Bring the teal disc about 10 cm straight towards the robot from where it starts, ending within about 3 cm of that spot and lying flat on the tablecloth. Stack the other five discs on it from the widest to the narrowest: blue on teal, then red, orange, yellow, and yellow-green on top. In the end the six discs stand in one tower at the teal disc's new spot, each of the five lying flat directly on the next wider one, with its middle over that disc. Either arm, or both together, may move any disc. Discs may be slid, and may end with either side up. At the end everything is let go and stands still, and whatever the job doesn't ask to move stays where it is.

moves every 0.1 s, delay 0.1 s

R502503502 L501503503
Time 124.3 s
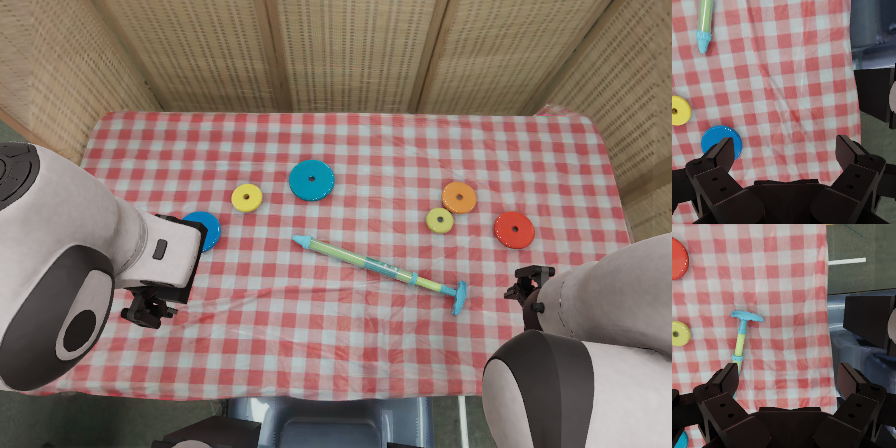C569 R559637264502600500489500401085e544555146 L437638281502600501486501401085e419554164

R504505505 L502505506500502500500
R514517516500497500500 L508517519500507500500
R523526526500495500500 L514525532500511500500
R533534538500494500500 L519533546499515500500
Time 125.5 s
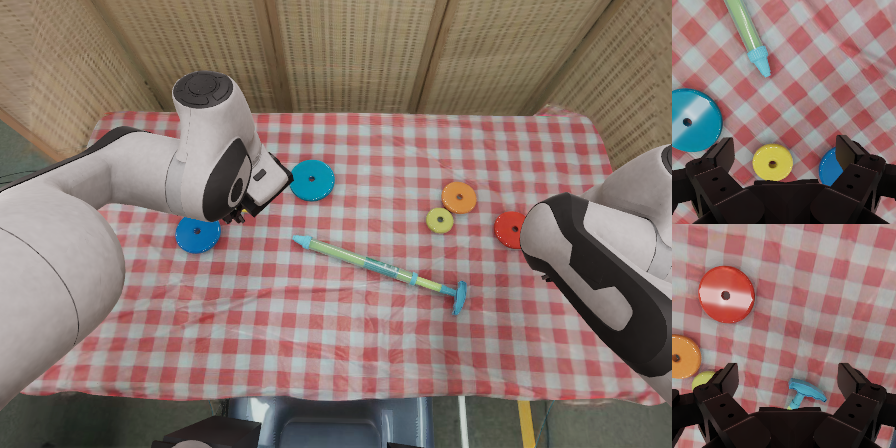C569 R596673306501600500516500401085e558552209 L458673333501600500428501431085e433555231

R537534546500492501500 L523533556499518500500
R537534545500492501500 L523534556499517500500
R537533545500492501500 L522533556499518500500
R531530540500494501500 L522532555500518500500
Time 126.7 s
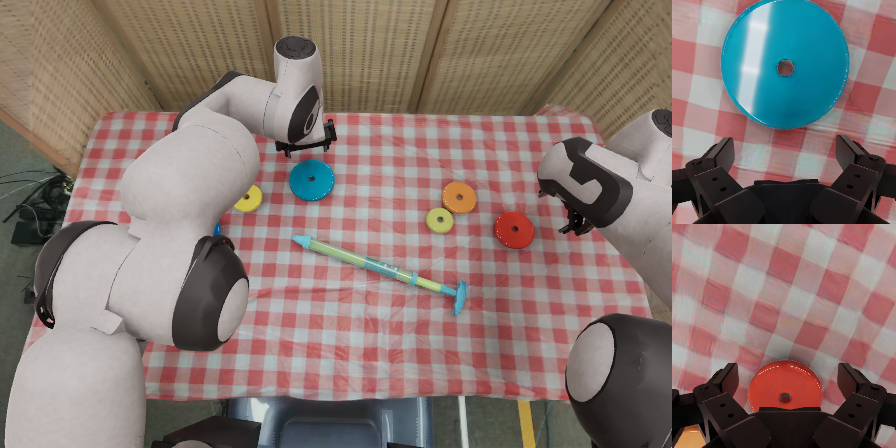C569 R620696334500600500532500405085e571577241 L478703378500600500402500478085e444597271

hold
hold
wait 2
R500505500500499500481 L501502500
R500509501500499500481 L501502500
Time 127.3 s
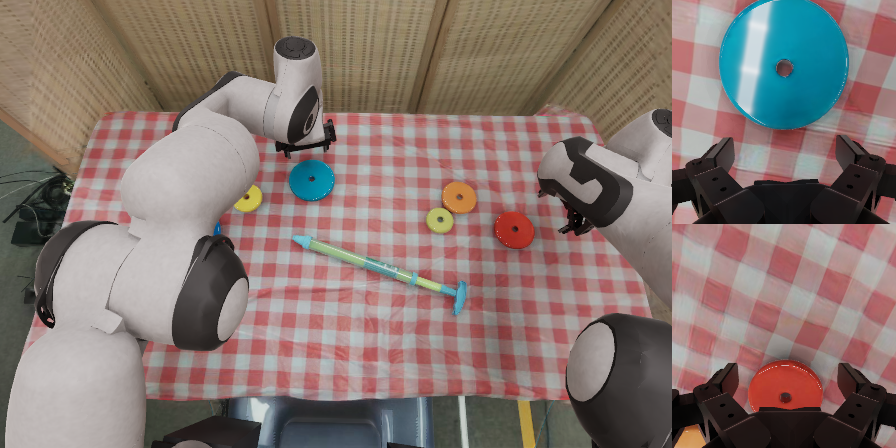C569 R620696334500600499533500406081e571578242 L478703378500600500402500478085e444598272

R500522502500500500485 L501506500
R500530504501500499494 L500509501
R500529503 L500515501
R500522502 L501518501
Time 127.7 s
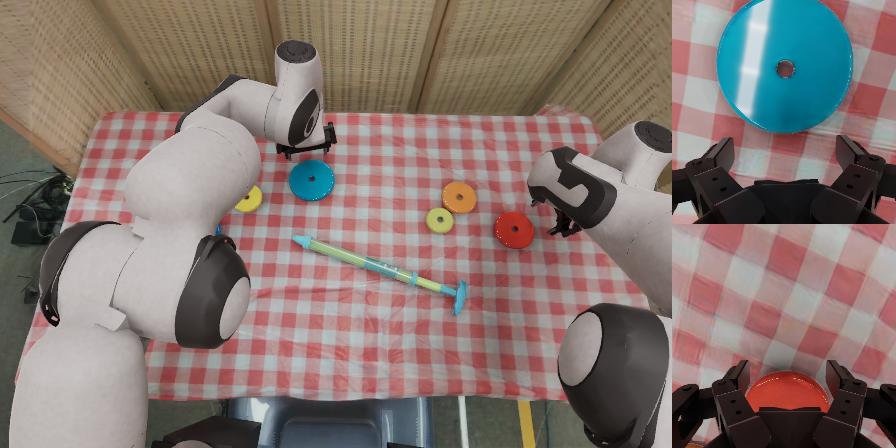C569 R620706334500600499533499406066e572581245 L478706378500600499402500478085e444599272

R499510500 L501513498
R497506499 L501507496
R488503495 L501501487
R480501491 L501500479
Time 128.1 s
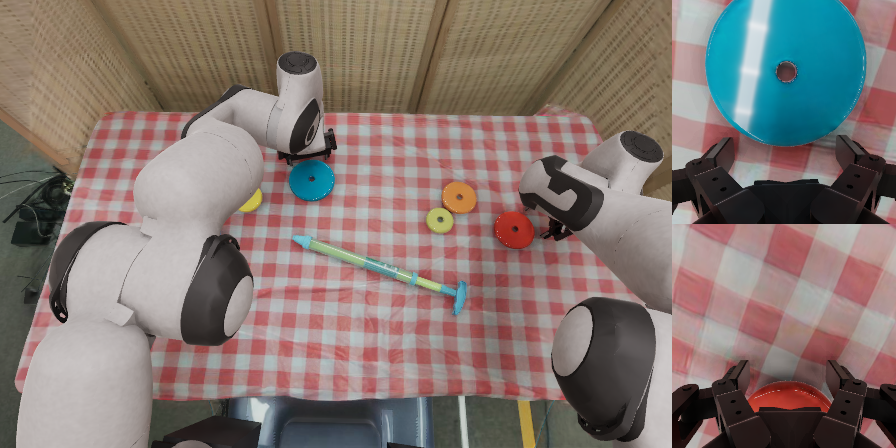C569 R618711334500600500533500406066e571583246 L478711376500600499402500478085e444599272

R472498487 L501499469
R469498485 L501499465
R468499484 L501499463
R467500484 L501500465
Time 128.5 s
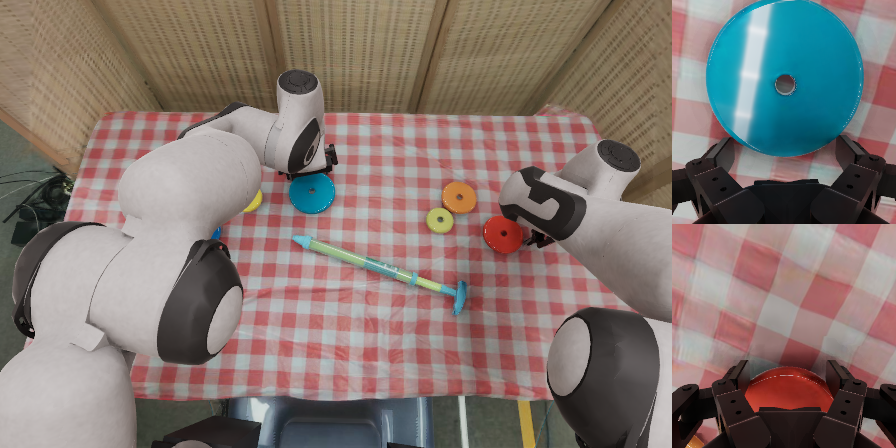C569 R605711328499600500533500406066e567577243 L479711363500600499402500478085e444589267

R467499484 L501500472
R467499484 L500499478
R468499484 L499499488
R468499484 L499499494
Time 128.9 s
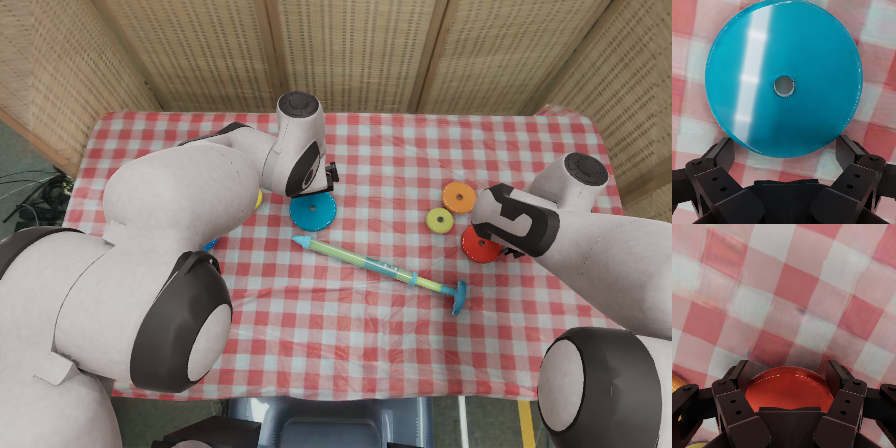C569 R592711323500600500533500406066e562572240 L479711354500600499402500478085e444582263

R468499482500505500500
R469499480500510500500
R468499480500517499500
R467499481501523499500
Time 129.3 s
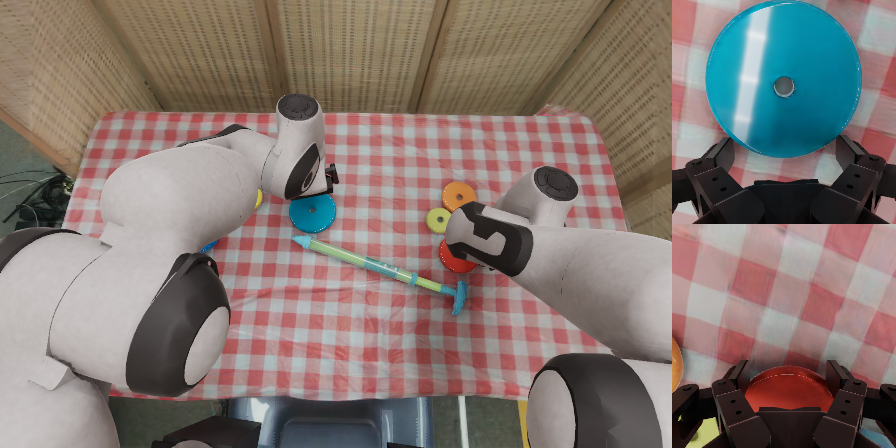C569 R577711315499600499518499402066e555567236 L479711353500600499402500478085e444581263

R464499486501527499500
R465499490501529499500
R466499498500529499500
R465499503500528500500
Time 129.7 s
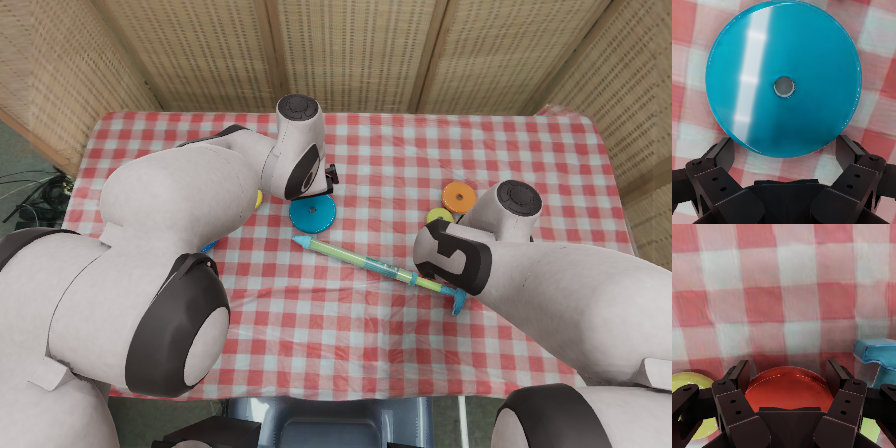C569 R563711311500600500480500402066e548565234 L479711353500600499402500478085e444581263

R468500510500523500500
R470501515500519499500
R473501520500511499500
R475500520500504499500
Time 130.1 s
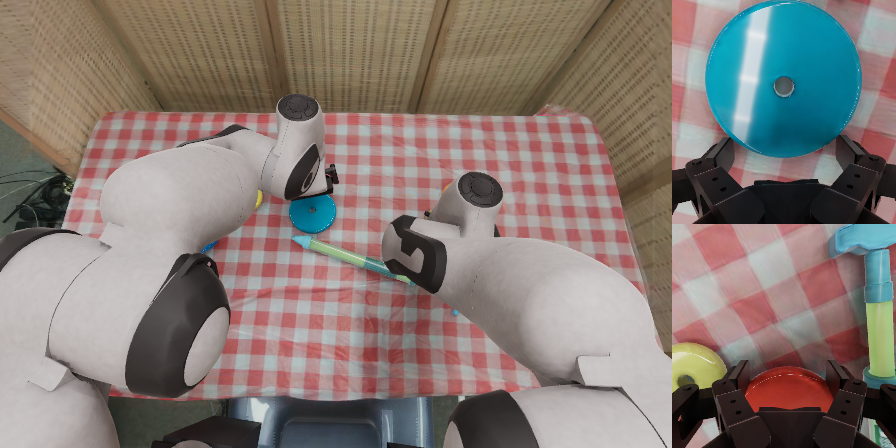C569 R549711316500600500450500413066e540566235 L479711353500600500402500478085e444581263

R482500516
R487500512
R493500506
R497500504
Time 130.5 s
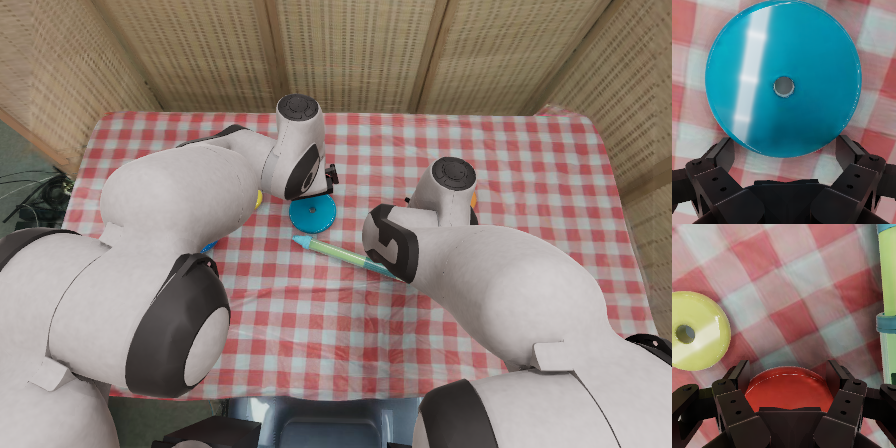C569 R541711323500600500448500414066e536569237 L479711353500600500402500478085e444581263

hold
hold
hold
hold
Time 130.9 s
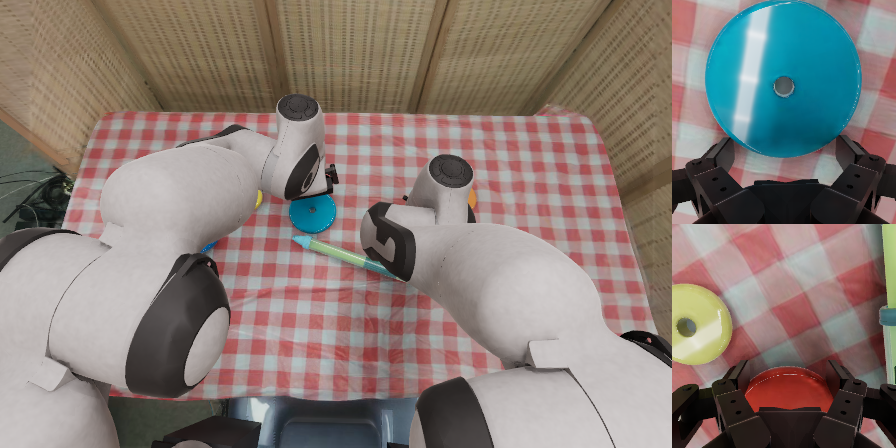C569 R541711323500600500448500414066e536569237 L479711353500600500402500478085e444581263

R499494499500500500519 L499499501
R496488498500499501519 L499497502
R482472496500497501515 L489489502500495500500
R470462495500496501507 L480482500499491499500
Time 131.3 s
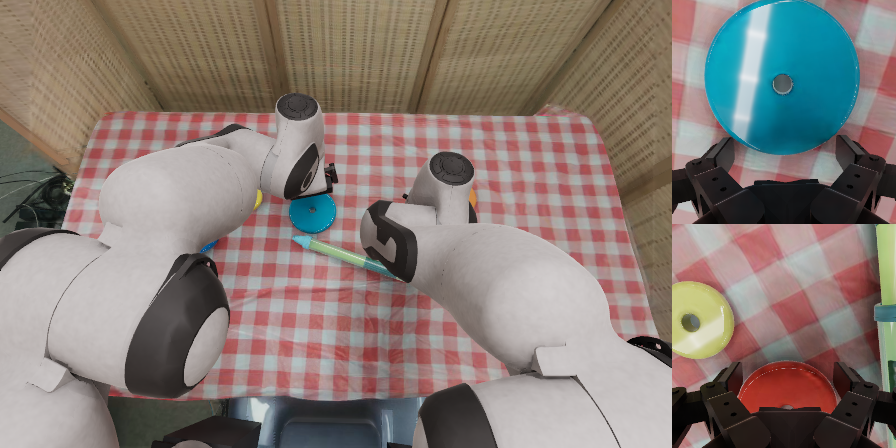C569 R539707323500600500449500414081e536568236 L478710354500600500403500476085e443580262

R452471497501495502500 L459476491497484499500
R445487499501494503500 L446476482496478498500
R440501500501493503500 L437479477496475498500
R439501502502493503500 L438481477496474497500
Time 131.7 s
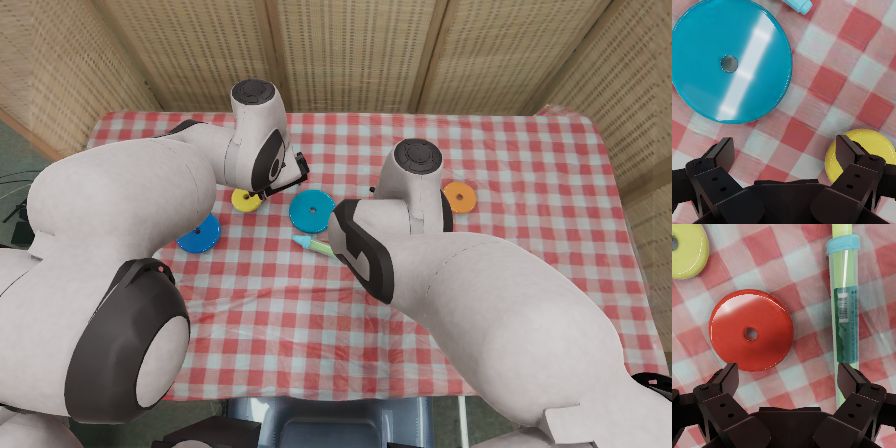C569 R519697322496600501457499410085e533563229 L459700349502600496413500450085e437572256

R439499503502494503500 L438489477496474496500
R440501503501494503500 L438495478497474496500
R440502503501493503500 L437500477498474496500
R440501502501493503500 L439500479498474496500
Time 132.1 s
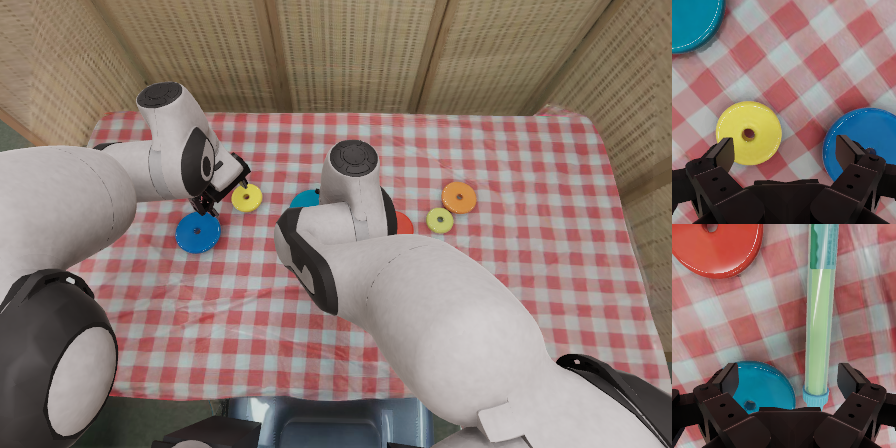C569 R489698323491600503469500405085e525567231 L428696339510599493445500416085e426563248

R440500502501494503500 L440499479498474496500
R439500502500494503500 L439500480499474496500
R440501503500493503500 L449500483499478496500
R440501503501493503500 L458500486500483496500
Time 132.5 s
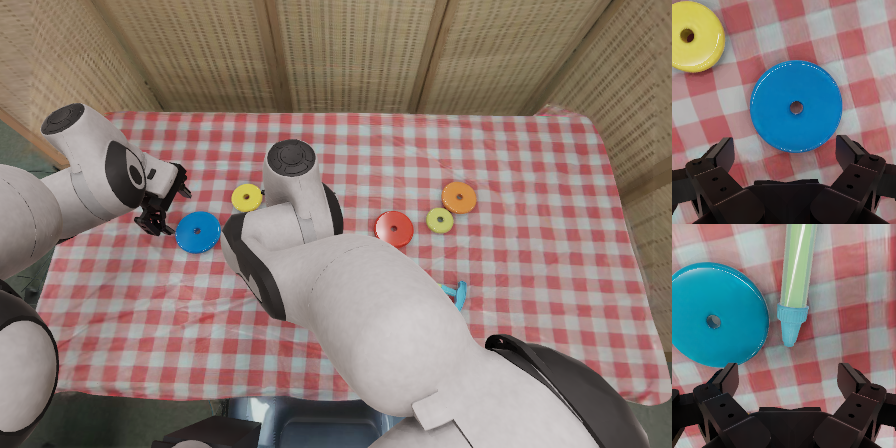C569 R466697323487599503478500403085e518572233 L404696331517599496477500403085e419561245

R441500503501494503500 L479499494500490498500
R440500502500494503500 L491500497500496499500
R449500503500494503500
R458501503500495502500
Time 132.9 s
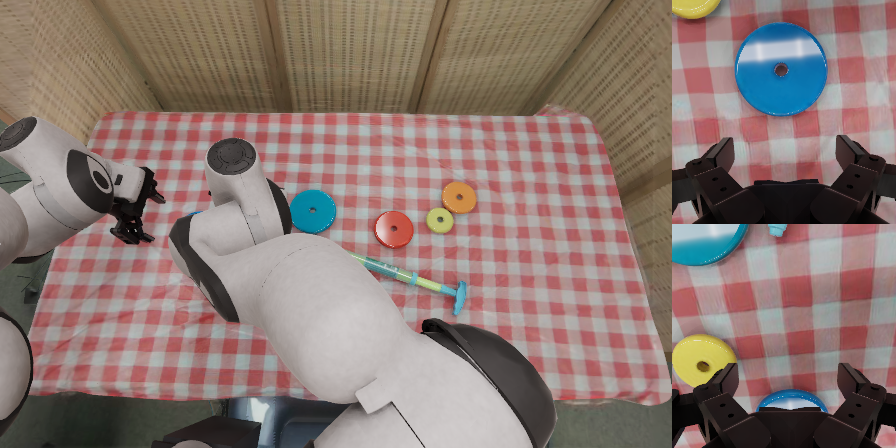C569 R438698324481598502489500401085e510581236 L395696328519598498491500400085e415560243

R477501502
R488500501
R498499501
hold
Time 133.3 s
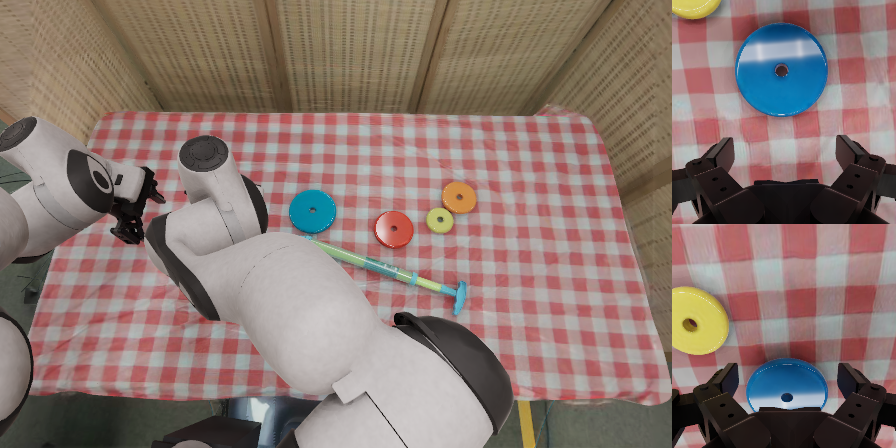C569 R431698325481598502491500400085e507585238 L395696328519598498491500400085e415560243

hold
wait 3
R500506500500499500462 L500506500500500500462
R500511500500499500462 L501512500500500500462
R499519500500500501466 L501521501500500500466
